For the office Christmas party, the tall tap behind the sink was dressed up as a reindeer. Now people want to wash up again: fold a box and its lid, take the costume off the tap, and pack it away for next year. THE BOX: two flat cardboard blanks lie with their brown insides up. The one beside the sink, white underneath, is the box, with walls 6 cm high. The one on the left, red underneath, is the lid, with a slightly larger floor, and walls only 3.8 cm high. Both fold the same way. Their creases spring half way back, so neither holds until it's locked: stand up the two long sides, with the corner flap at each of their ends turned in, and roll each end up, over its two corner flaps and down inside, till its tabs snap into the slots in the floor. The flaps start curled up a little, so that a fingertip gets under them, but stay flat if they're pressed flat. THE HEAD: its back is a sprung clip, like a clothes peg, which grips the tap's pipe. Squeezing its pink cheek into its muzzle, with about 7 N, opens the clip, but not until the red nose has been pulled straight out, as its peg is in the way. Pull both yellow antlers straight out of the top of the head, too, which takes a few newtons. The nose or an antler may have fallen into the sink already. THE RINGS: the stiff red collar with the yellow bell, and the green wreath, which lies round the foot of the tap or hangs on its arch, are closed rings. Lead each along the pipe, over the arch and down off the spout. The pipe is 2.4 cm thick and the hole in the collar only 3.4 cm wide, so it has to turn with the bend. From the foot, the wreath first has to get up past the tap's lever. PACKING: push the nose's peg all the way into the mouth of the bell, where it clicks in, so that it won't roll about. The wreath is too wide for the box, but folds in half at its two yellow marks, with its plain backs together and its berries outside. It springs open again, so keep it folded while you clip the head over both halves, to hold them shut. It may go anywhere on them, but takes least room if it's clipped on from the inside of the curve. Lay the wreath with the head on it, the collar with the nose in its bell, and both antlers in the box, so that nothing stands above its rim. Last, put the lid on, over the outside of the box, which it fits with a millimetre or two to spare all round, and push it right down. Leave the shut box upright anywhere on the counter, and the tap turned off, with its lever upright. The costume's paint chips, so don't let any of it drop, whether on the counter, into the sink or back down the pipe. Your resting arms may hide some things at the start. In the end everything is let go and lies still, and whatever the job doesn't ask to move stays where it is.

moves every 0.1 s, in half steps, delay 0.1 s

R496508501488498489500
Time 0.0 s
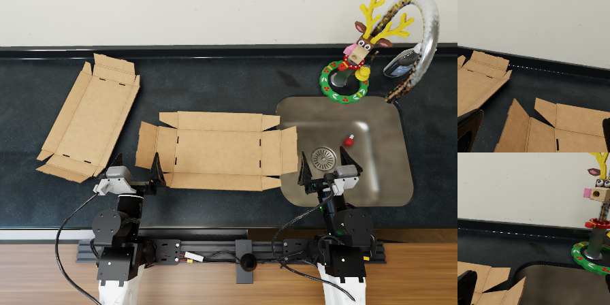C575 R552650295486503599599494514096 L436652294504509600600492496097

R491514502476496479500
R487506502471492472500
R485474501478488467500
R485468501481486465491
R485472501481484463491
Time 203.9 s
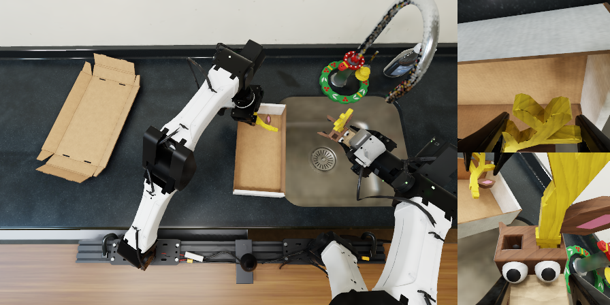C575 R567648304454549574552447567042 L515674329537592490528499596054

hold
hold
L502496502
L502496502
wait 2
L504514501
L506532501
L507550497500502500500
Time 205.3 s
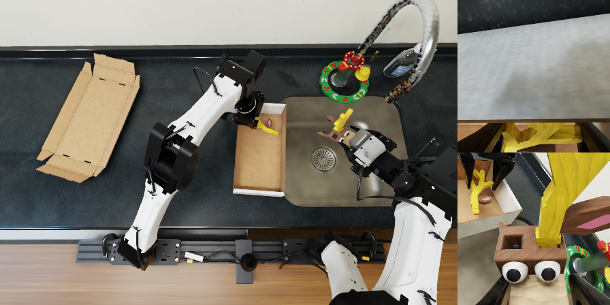C575 R567648304454549574552447567042 L517686330538592491529497596054

L497516493
L499516496
L499520494
L499524494
L498526491
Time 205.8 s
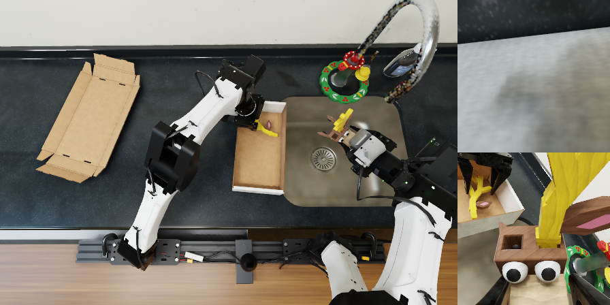C575 R567648304454549574552447567042 L518688330538592492529496596054

L497528493
L496526491
L493524493
L494524491
L494522491
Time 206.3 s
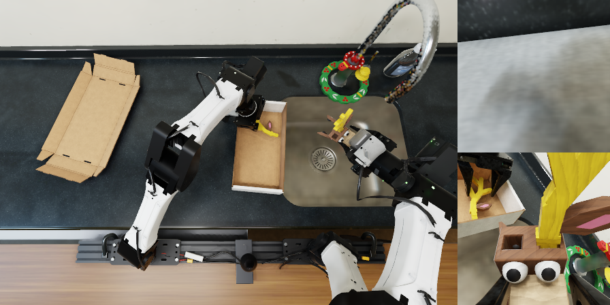C575 R567648304454549574552447567042 L519689330539592493529496596054

L494524491
L491522492
L491522492
L491522492
L491522492
L491522492
L491522492
L493516494
L498504502
hold
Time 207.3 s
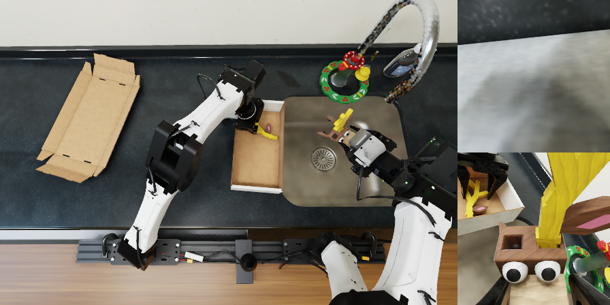C575 R567648304454549574552447567042 L518691329538592490529498596054

hold
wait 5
L498500502502500500514
L498500502502500500508
hold
hold
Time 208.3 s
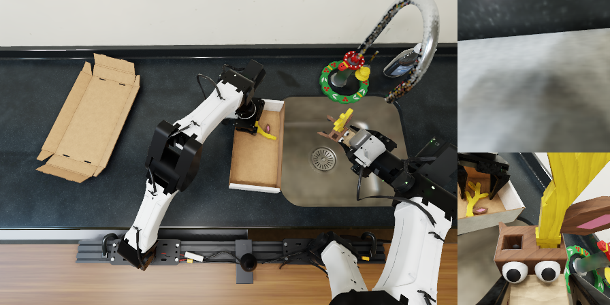C575 R567648304454549574552447567042 L518691329539592490528498596064

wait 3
L491482502
L485464501
L481446502
L481428504
L483406511507502497500
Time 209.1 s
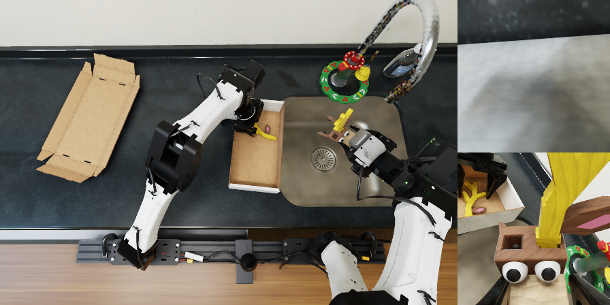C575 R567648304454549574552447567042 L517691327536592487529502596063

L485384521512500492500
L491368533517500489500
L492364529517500489500
L498386528517500487500
L501416523517500487500
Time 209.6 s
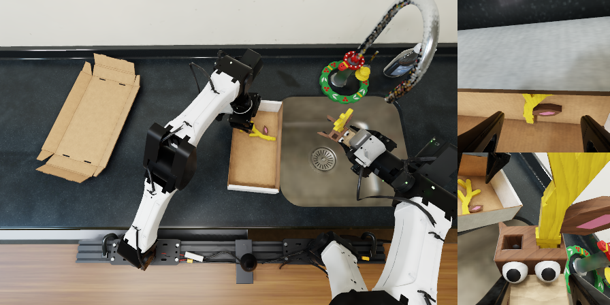C575 R567648304454549574552447567042 L513680327534593485530504595063

L501438515512500490500
L500440512512498492500
L502440513512498490500
L502440513512498490500
L500440510510498492500
L500440510510498492500
L502440513512498490500
L502440513512498490500
L500440510510498492500
L500440510510498492500
L502440513512498490500
L500500500500500500500
L500500500
hold
L500496502
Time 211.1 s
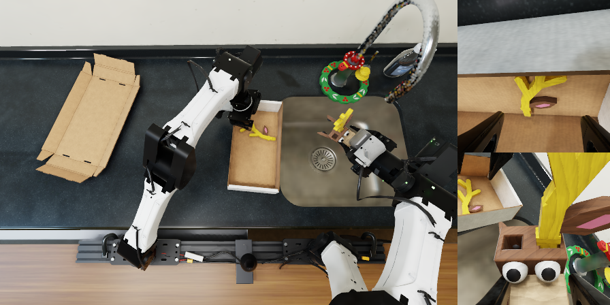C575 R567648304454549574552447567042 L513679328534593486530504595063

L502492502
L502492502
L500494500
L498496498500500500500
L500492500
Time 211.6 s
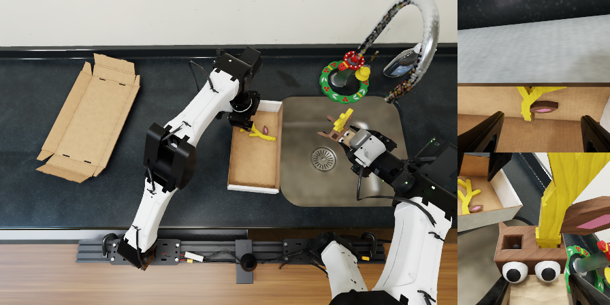C575 R567648304454549574552447567042 L513680328533593485530505595063

L502486502
L503486505
L503486505
L501486504
L501486504
L501486504
L501486504
L503486505
L503486505
L503486505
L503484505
L503486505
L503486505
L503486505
L503486505
L503486505
L501486504
L501486504
L501486504
L504486503
L504486503
L503486505
L503486505
L503486505
L503486505
L503486505
L503486505
L503486505
L503486505
L503486505
R476498518498490502500 L503472505
R452494535495482503500 L503456505
R434492552493476505500 L505442507
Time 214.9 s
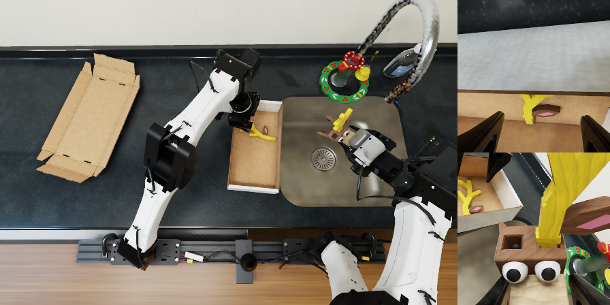C575 R566647305452549573551447568042 L512680327532593484530506595063

R453498539493484505500 L508452510505500495500
R455508540491488504500 L506456509505500495500
R448512546491486502500 L505456505
R435512556492480500500 L505448505
R455512540492488500500 L507456507505500495500
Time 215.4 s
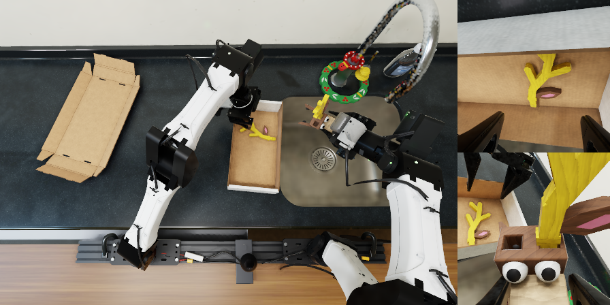C575 R554646314441549564540449576042 L512672327532593484530506595063

R455508542496488501500 L504464521512506490500
R446502546502484502500 L500468531518512490500
R431500555504480503500 L499466536523516486500
R450504537500486502500 L496470530518512490500
R447494530499486504500 L486474528516516491500
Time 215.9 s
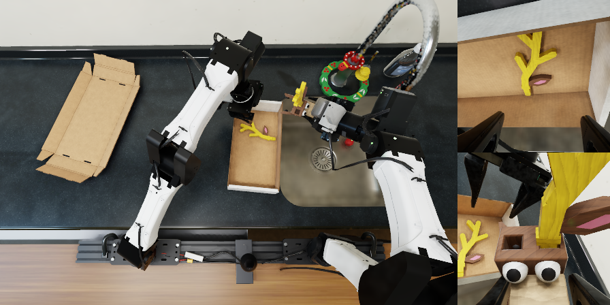C575 R543646323433547557530447579042 L513668330535593489535498594063

R438484532503484507500 L478474526516522491500
R421478539506478509500 L474476529520528492500
R440488524500484508500 L479484522514522493500
R437486518498482510500 L478488518514526493500
R427478518502478511500 L476490518514528493500
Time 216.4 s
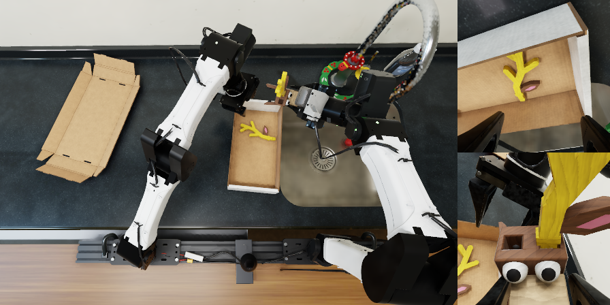C575 R532642329425543551522444580042 L509667335537593492546489588063

R412472521505474513500 L470490516513532495500
R432482511502480511500 L477488514511524494500
R460496504496490507500 L472492517516532493500
R481502502495496505500 L462496517516540491500
R487504503495496503500 L448494516518548491500
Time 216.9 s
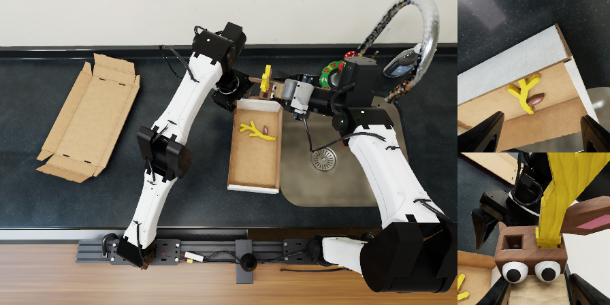C575 R521638331418538544516441580042 L503670337535593491561485578063

R487504503495496503500 L443480521523552488500
R487506502 L446476515523556486500
R487508502 L449474512526558485500
R487508502 L450474506524558484500
R487508502 L450468506526558483500
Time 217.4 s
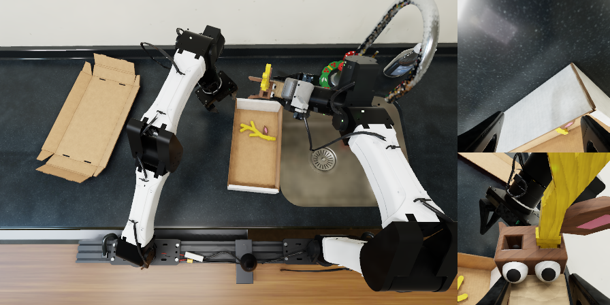C575 R521638332418537544516441579042 L489678340533593484582480553063

R487508502 L455456509529558479500
R487508502 L459450510531558478500
R490506500 L463448509533556476500
R494502501 L468448508533554476500
L472442507534554474500
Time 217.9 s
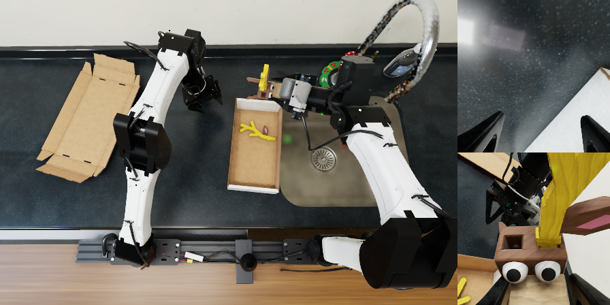C575 R520639332417537542515443581042 L480680340535592481592470525063

L478440508536552473500
L485436511539550471500
L490432510539550471500
L498424512541548472500
L503420515543546470500
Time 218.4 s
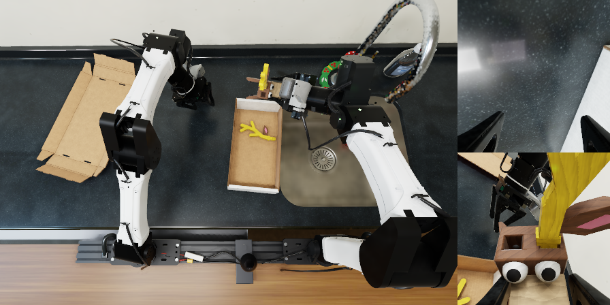C575 R520638332417537542515443581042 L474679341541590483590458492063

L511412517547542469500
L515406517547540469500
L523396515547538469500
L531390517550536467500
L540382516550532465500
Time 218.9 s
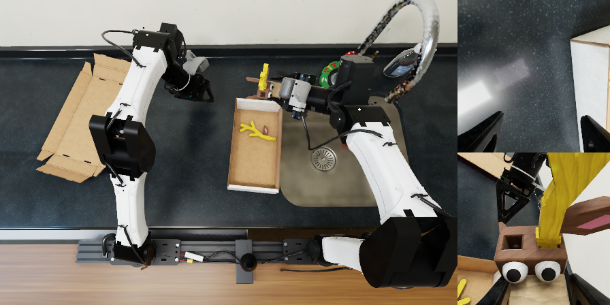C575 R520638332417537542515443581042 L476671344551586492576451458063

L543374511550532465500
L544372505548532465500
L545372499548532467500
L544374495550534467500
L543372490550534467500
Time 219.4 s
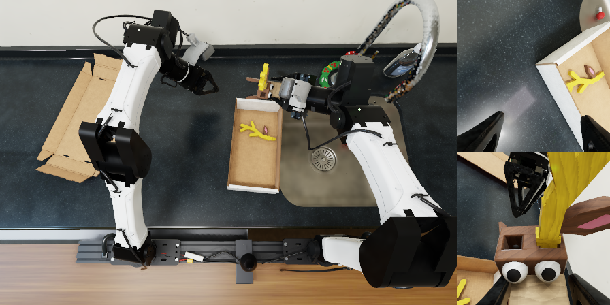C575 R520638332417537542515443581042 L481658347563578503560454434063

L542374482550536467504
L543378478549538469500
L541382472549538469500
L539382469551538472500
L536382464551538472500
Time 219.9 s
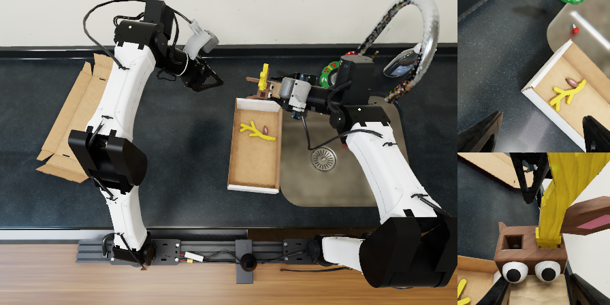C575 R520638332417537542515443581042 L485647347573568508542465416066

L534382462553538472500
L531388459553538472500
L527390457553538472500
L524394454553538472500
L522394451555538472500
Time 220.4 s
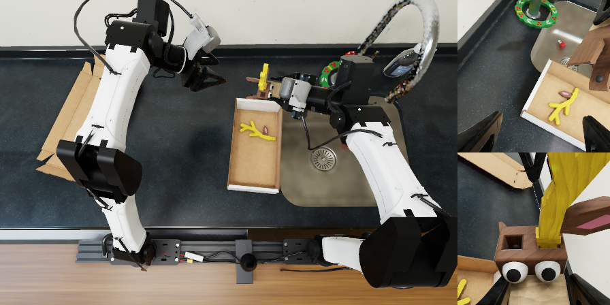C575 R520638332417537542515443581042 L489636344581558509521485403066

L518396451554538474500
L517396448554536474500
L515400448557536473505
L513402448557534473505
L513402446557534473500
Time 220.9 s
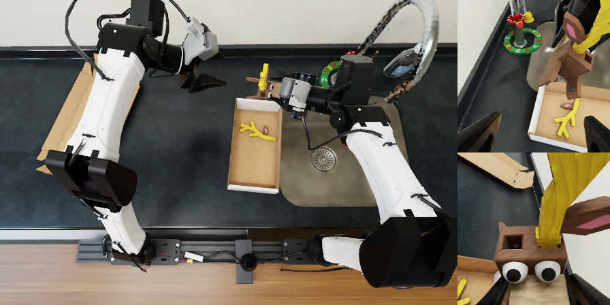C575 R520638332417537542515443581042 L491626338589546506500514401070

L513404446557532473500
L518406444557530473500
L518412444552528474500
L517422446541524478500
L522432451532520482500
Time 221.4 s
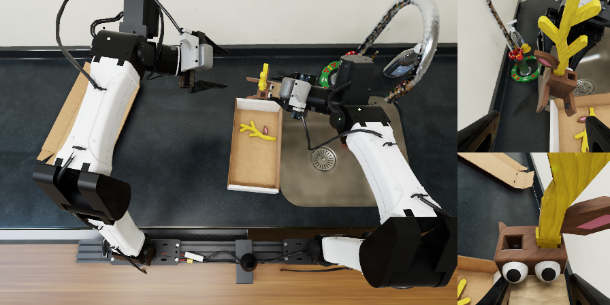C575 R520638332417537542515443581042 L493619334593536505490540409070

L523440458526516485500
L525444458521514486500
L523444460517512485500
L521444459517512487500
L519444459515512487500
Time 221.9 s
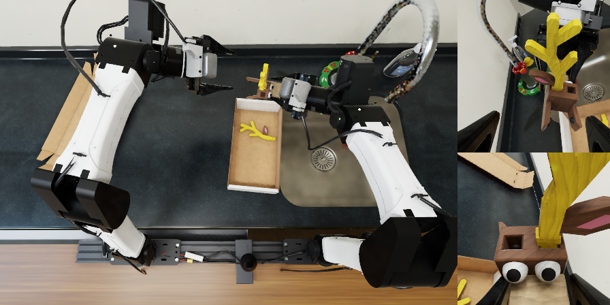C575 R520638332417537542515443581042 L497617333595531504486552416070

L514446460513510488500
L510448463508510489500
L505450466506508489500
L504450468506508489500
L504450468506508491500
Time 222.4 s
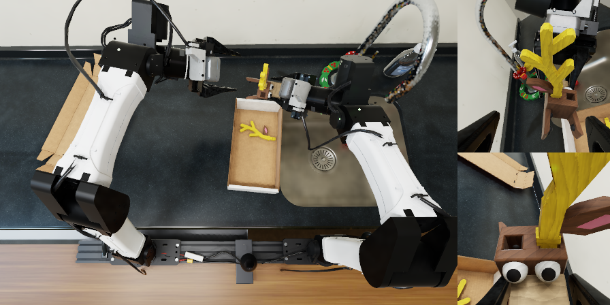C575 R520638332417537542515443581042 L499617331595530503485555418070

L504450468506508491500
L504448468506508491500
L504448470508506489500
L504448470508506489500
L504448468506508491500
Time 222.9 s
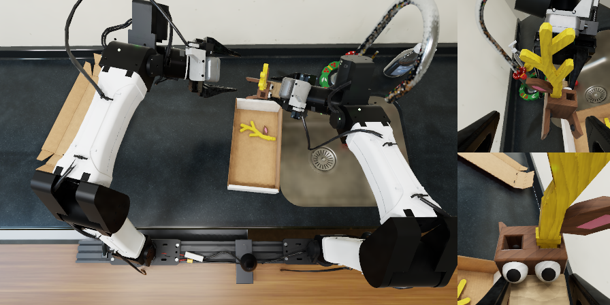C575 R520638332417537542515443581042 L499617331595530503485555418070

L504450468504508491500
L504448470506508491500
L506446473508508489500
L506446473510508490500
L500500500500500500500
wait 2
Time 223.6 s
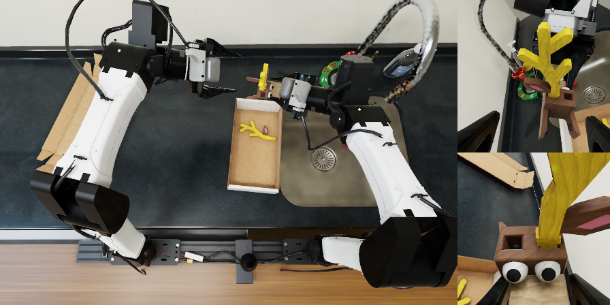C575 R520638332417537542515443581042 L498618331595531503485554417070

L501494496
L501490494
L501492496
L500498498500500500500
L500500500
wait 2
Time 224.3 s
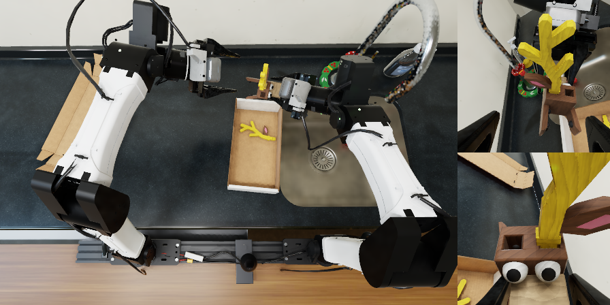C575 R520638332417537542515443581042 L498618332595532504486553417070

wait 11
L502486492503502496500
L503476486503504495500
L502468482505504495500
L502462480506504493500
L502458480507504493500
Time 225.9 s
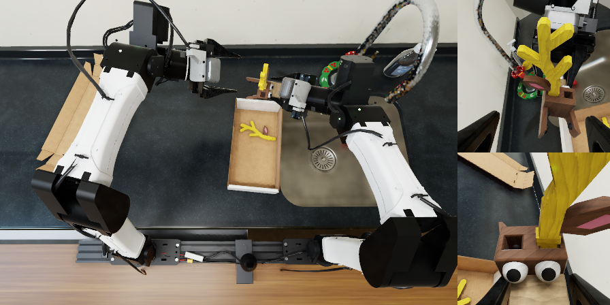C575 R520638332417537542515443581042 L499618331595530502485553417070

L502456478507504493500
L502452478507504493500
L503450476509504494500
L501446476509504494500
L501448476511502496500
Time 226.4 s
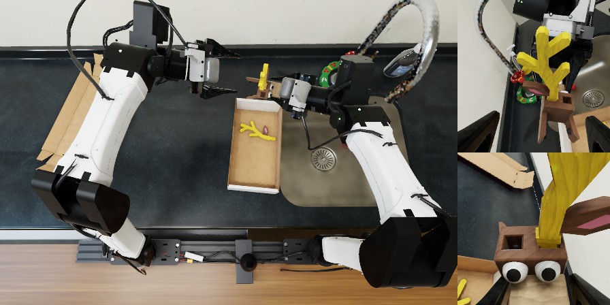C575 R520638332417537542515443581042 L499617330596528500485554417070

L501450478511502496500
L500450480511502496500
L502454480509502498500
L502456482509502498500
L501454484511500496500
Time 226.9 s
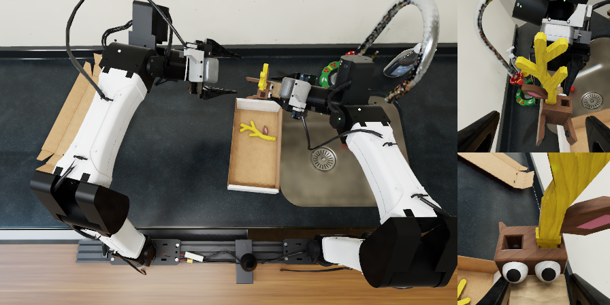C575 R520638332417537542515443581042 L499616329596527500485553417070

L501452486513500497500
L501454484511500496500
L502458482509500498500
L502458482509500498500
L502458482509502498500
